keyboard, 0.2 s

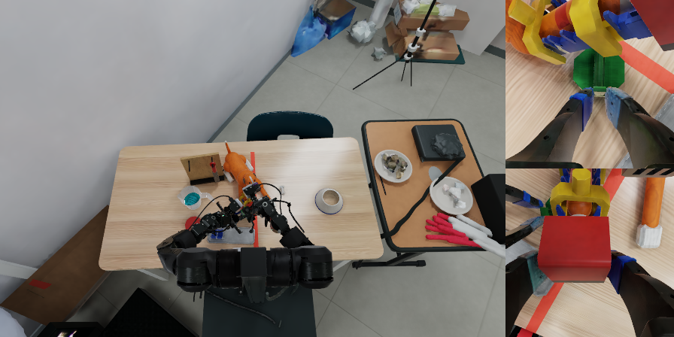R -8 1177 411, -17 94 29, 86 0 51, 46. L -70 1243 416, 56 70 44, 62 0 -79, 10. Camera 1276, -1 89 46, 100 1 0

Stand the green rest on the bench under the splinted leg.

R> x46 L> d6 w3 x10
